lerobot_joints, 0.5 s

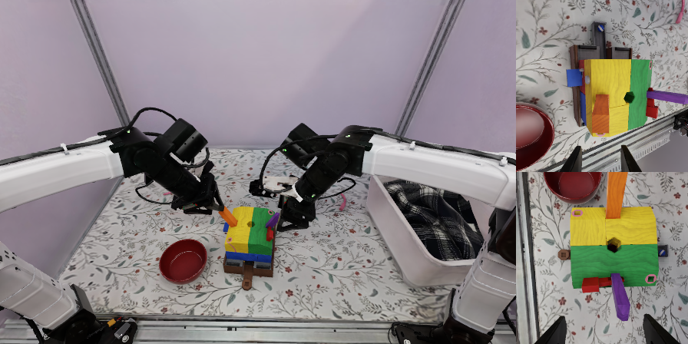R joints 54 101 92 -58 -13 -28, 211 -40 189, 7 45 -89, 99 -11 3, 67. L joints -44 85 76 -54 13 -46, 226 125 198, 18 -47 -87, -8 -88 46, 34. Camera -172 9 649, 77 2 -64, 2 -100 -1
{"right_j1.pos": 54.2, "right_j2.pos": 100.6, "right_j3.pos": 91.7, "right_j4.pos": -57.7, "right_j5.pos": -12.5, "right_j6.pos": -27.5, "right_grip.pos": 71, "left_j1.pos": -43.9, "left_j2.pos": 84.7, "left_j3.pos": 76.2, "left_j4.pos": -54.5, "left_j5.pos": 12.5, "left_j6.pos": -46.4, "left_grip.pos": 36}

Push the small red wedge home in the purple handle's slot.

{"right_j1.pos": 55.2, "right_j2.pos": 102.7, "right_j3.pos": 89.7, "right_j4.pos": -54.9, "right_j5.pos": -13.0, "right_j6.pos": -26.8, "right_grip.pos": 72, "left_j1.pos": -43.8, "left_j2.pos": 84.7, "left_j3.pos": 76.2, "left_j4.pos": -54.5, "left_j5.pos": 12.5, "left_j6.pos": -46.3, "left_grip.pos": 36}
